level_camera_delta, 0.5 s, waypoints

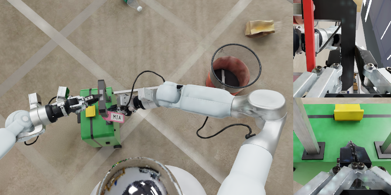R -170 1115 298, -87 49 -7, -9 0 100, 0. L -168 925 299, 94 2 34, 1 -100 1, 19. Camera 1425, 0 95 30, 100 0 0

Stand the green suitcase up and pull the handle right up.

R501502499500500499500 L501467500502500498481
